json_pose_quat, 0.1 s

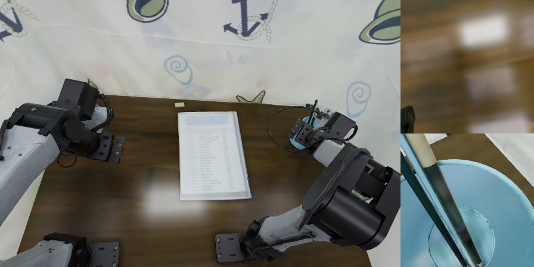R 328 -490 65, 58 -39 -71, -57 -82 -1, 98. L 253 177 138, 24 -5 -97, -18 -98 0, 97. Camera -3 -5 706, 47 -14 -87, -7 -99 12
{"right": {"position": [0.328, -0.490, 0.065], "rotation": [0.108, 0.882, -0.279, 0.363], "gripper": 0.098}, "left": {"position": [0.253, 0.177, 0.138], "rotation": [0.013, 0.988, -0.091, 0.124], "gripper": 0.097}}

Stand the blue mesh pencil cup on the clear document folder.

{"right": {"position": [0.338, -0.493, 0.076], "rotation": [0.115, 0.878, -0.272, 0.377]}, "left": {"gripper": 0.098}}
